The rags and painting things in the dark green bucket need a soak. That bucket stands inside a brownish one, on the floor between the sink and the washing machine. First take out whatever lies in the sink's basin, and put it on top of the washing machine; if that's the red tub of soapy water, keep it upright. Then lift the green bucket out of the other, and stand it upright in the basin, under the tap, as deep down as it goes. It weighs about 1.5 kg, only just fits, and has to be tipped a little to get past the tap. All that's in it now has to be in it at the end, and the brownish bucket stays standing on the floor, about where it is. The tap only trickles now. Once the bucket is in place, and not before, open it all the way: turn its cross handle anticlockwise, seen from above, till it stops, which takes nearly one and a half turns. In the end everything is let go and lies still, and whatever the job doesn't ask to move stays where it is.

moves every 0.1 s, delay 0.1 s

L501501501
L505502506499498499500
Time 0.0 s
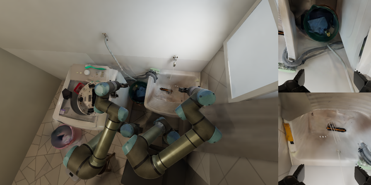C568 R565692323506587549401498515087 L433689342508586550401500515088

L512505513498496498500
L520509520497494496500
L527513526496492495500
L533517531495490494500
L539521535494488494500
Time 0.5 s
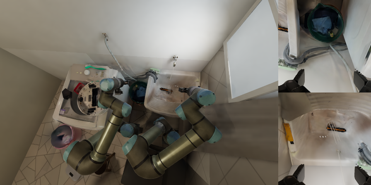C568 R565692323506587549401498515087 L442694351508588547400507505088

L545526538493487493500
L551532540493485493500
L557538540492484493500
L562545539492482493500
L565551538491481493500
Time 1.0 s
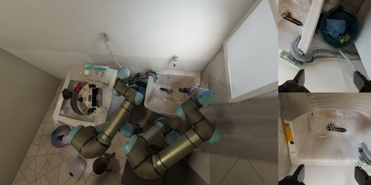C568 R565692323506587549401498515087 L466709368508592538403516481088

L569558534491480494500
L571563530491480495500
L572570525492479495500
L571575521492478496500
L570580515493478497500
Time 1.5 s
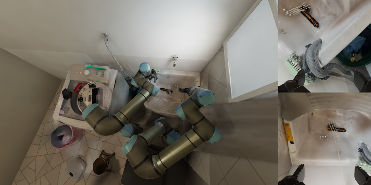C568 R565692323506587549401498515087 L497738381505596528417520448088

L568582509493478498500
L563585503494479498500
L559586498494479499500
L554585493495480499500
L549583489495480500500
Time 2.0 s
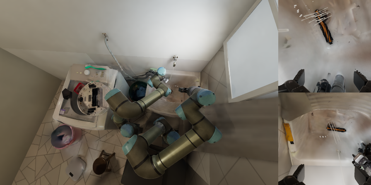C568 R565692323506587549401498515087 L525776382500598519439515422088

L542579487496482500500
L536575484496483501500
L530570483497485501500
L525562483498486501500
L519553485499489501500
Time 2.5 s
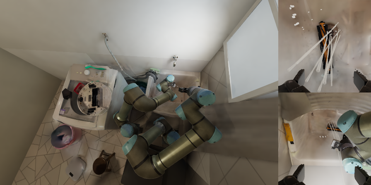C568 R565692323506587549401498515087 L541809375495599513461510408088

L514542487499491501500
L509531490499494501500
L506519494500496501500
L503509497
L501503500
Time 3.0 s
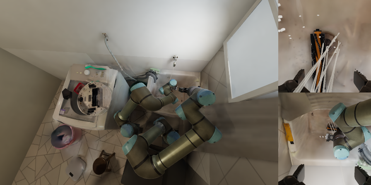C568 R565692323506587549401498515087 L545821371492599512470509405088

hold
hold
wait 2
L501505504500500500476
L501509507500500500476
L501513510500500500476
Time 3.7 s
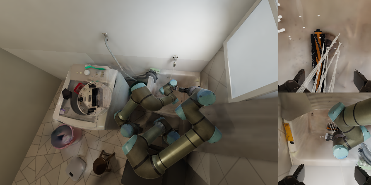C568 R565692323506587549401498515087 L546823372492599512470509405072

L500513510500500500492
L500512510
L500511508
L501509507
L500510505
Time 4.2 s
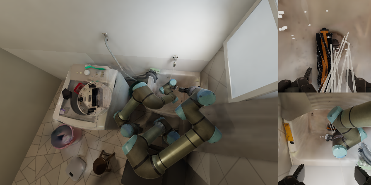C568 R565692323506587549401498515087 L546828376492599512470509405064

L500509504
L499509502
L499508502
L499507502
L499507502
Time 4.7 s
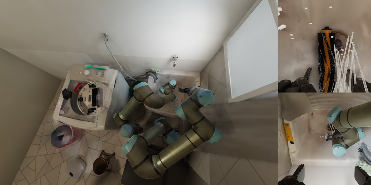C568 R565692323506587549401498515087 L546832377492599512470509405064

L500506501
L499506501
L500504501
L500504501
L500504501
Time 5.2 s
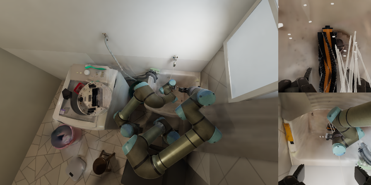C568 R565692323506587549401498515087 L546834378492599512470509405064

L499504501
L499503501
L499503501
L500503501
L500503501
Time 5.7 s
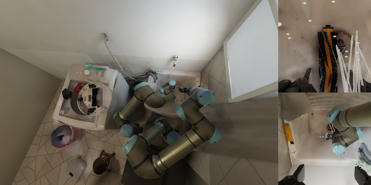C568 R565692323506587549401498515087 L545836378492599512470509405064

L500502501
L499503500
L499503500
L499503500
L499503500
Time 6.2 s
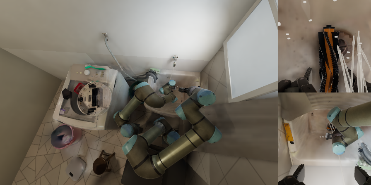C568 R565692323506587549401498515087 L546837378492599512470509405064

L499503501
L500502501
L500501501499500500460
L500500500499500500460
L499501499499500500460
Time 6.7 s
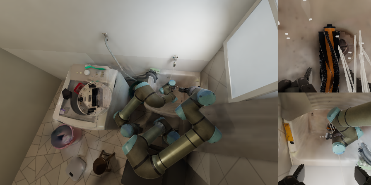C568 R565692323506587549401498515087 L546838379492599511470508405048

L499501499500500500460
L500500499500500500468
L500500500500500500475
L500500500500500500475
L500500500500500500475
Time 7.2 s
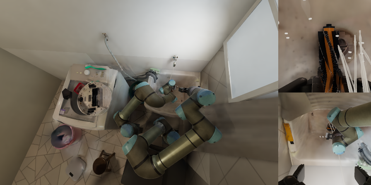C568 R565692323506587549401498515087 L545838378492599511470509405026

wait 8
R502490501 L498489496
R504479501 L495479493
R508462502 L492460487
R510453503501501500500 L491450485
R511445504 L489441482
R511443504501501499500 L489441482
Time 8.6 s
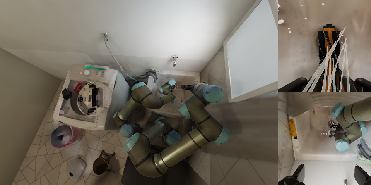C568 R568676324506587549401498516087 L542822373492599511470508405026

R511442503 L489441482
R512443503501501499500 L489441482
R512443503 L488441482
R512443504 L488440482
R512443504501501500500 L488441482
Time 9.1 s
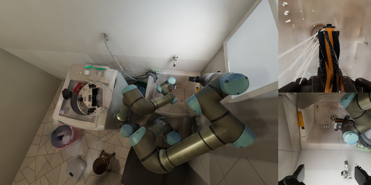C568 R573650325508586550401499517087 L536795365492599511470508405026

R512443504 L488441482
R511443504501501499500 L488441481
R511442504 L489441481
R511444503501501499500 L489442482
R512446503 L489443483
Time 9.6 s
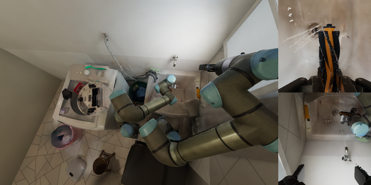C568 R578624327509586551402500518087 L530770356492599511470508405026

R510456503 L491452486
R508465503 L493462488
R504483502 L497480494
R502493500 L499490498
R500501500 L501498501
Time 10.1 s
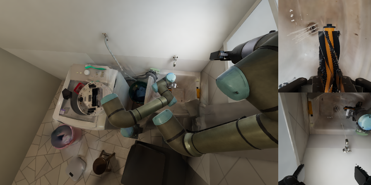C568 R581610328509585551402500518087 L527755352492599511470508405026

hold
hold
hold
hold
L490494497500497500490
L481488494500494500490
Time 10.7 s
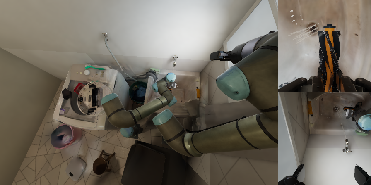C568 R581610328509585551402500518087 L527754352492599511470509405026

L464478490501489500490
L456473488501486500490
L448468486501484499490
L448468485501484499490
L448468484501484499490
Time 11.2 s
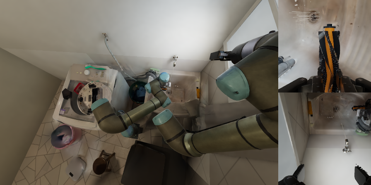C568 R581610328509585551402500518087 L508742347491599511491510401026

L448468484501484500490
L448468485501484500490
L447468485501484500490
L448468485501484499490
L447468485501484499490
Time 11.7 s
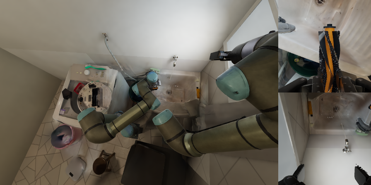C568 R581610328509585551402500518087 L484727340489599510516512402026

L448468485501484499490
L448468485501483500490
L449467485501483500490
L448467485501484500490
L448467485501484499490
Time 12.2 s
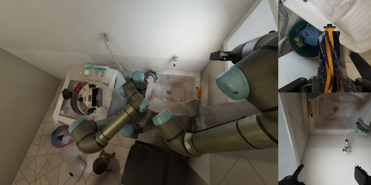C568 R581610328509585551402500518087 L461713333487599508540513409026

L448468485501484499490
L448468485501483499490
L449467485501484499490
L449467485501484499490
L449467485501484500490
